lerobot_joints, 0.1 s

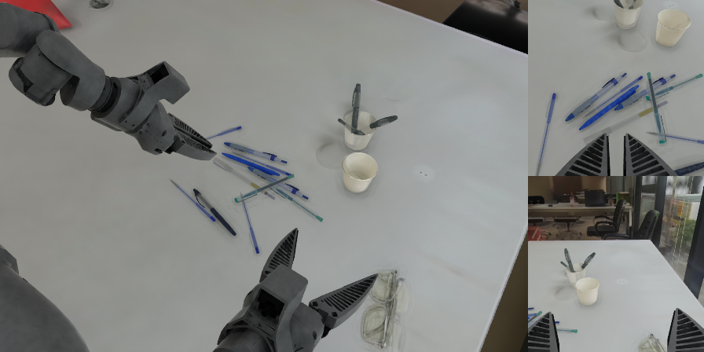R joints -128 4 9 -164 5 -16 7, 341 -266 182, 94 -1 -35, 0 -100 3, 119. L joints 21 60 41 -140 -115 52 63, 442 55 102, 49 -33 -81, -51 -86 3, 15. Camera 18 -372 825, 49 34 -81, 57 -82 0
{"right_j1.pos": -128.1, "right_j2.pos": 4.0, "right_j3.pos": 9.4, "right_j4.pos": -163.8, "right_j5.pos": 4.6, "right_j6.pos": -16.4, "right_j7.pos": 6.7, "right_grip.pos": 99, "left_j1.pos": 21.4, "left_j2.pos": 59.5, "left_j3.pos": 41.1, "left_j4.pos": -140.2, "left_j5.pos": -115.3, "left_j6.pos": 51.8, "left_j7.pos": 62.6, "left_grip.pos": 13}

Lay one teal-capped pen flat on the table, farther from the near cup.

{"right_j1.pos": -128.1, "right_j2.pos": 4.0, "right_j3.pos": 9.4, "right_j4.pos": -163.8, "right_j5.pos": 4.6, "right_j6.pos": -16.4, "right_j7.pos": 6.7, "right_grip.pos": 99, "left_j1.pos": -15.6, "left_j2.pos": 57.7, "left_j3.pos": 81.5, "left_j4.pos": -133.9, "left_j5.pos": -122.6, "left_j6.pos": 33.3, "left_j7.pos": 63.4, "left_grip.pos": 13}
